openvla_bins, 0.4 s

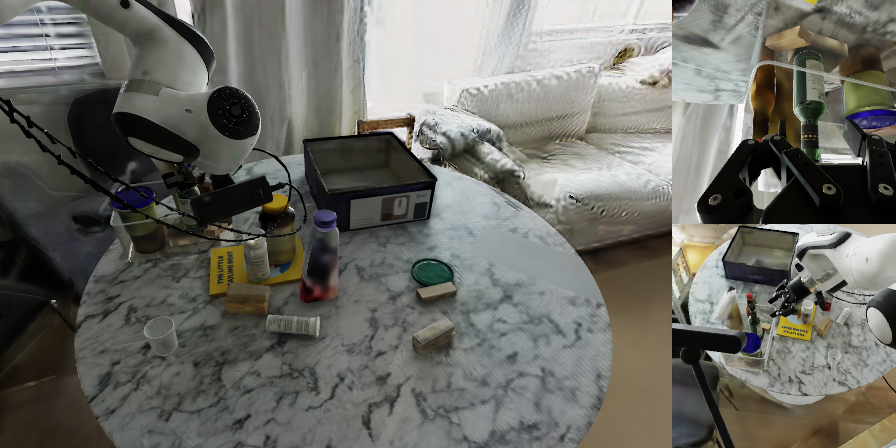R -278 -79 807, -44 19 88, -81 35 -48, 62. Camera 566, 1 -82 -57

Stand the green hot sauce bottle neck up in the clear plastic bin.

128 128 128 128 128 128 176
